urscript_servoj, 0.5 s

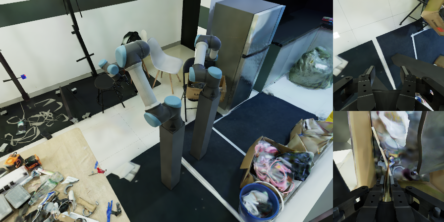R joints -238 -15 62 -137 -90 88, 523 -837 -47, 0 1 -100, -55 83 1, 8. L joints -185 -52 90 -116 -117 27, 617 219 231, -24 -44 -87, -41 -76 50, 46. Camera -627 962 1265, 50 -51 -70, -72 -69 0
servoj([-4.1565, -0.2603, 1.0842, -2.3905, -1.5681, 1.5411]) # right
rq_move(232) # right
servoj([-3.2286, -0.9036, 1.5770, -2.0169, -2.0465, 0.4639]) # left
rq_move(118) # left

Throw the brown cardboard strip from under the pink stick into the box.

servoj([-4.1561, 0.0373, 0.8374, -2.4415, -1.5683, 1.5408]) # right
rq_move(254) # right
rq_move(117) # left
